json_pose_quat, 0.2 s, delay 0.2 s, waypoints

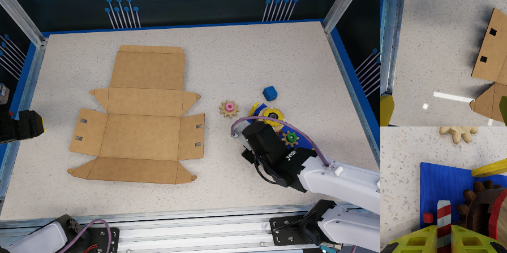R 259 -198 25, 66 -2 -75, 54 -68 50, 11. L 246 416 191, 34 7 -94, 18 -98 -1, 93. Camera -1 6 696, 42 -1 -91, -5 -100 -1
{"right": {"position": [0.259, -0.198, 0.025], "rotation": [0.151, 0.859, 0.372, 0.318], "gripper": 0.011}, "left": {"position": [0.246, 0.416, 0.191], "rotation": [0.018, -0.981, -0.087, -0.173], "gripper": 0.093}}

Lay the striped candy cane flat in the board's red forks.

{"right": {"position": [0.257, -0.199, 0.025], "rotation": [0.148, 0.861, 0.373, 0.313], "gripper": 0.003}, "left": {"position": [0.246, 0.415, 0.191], "rotation": [0.017, -0.980, -0.090, -0.174]}}
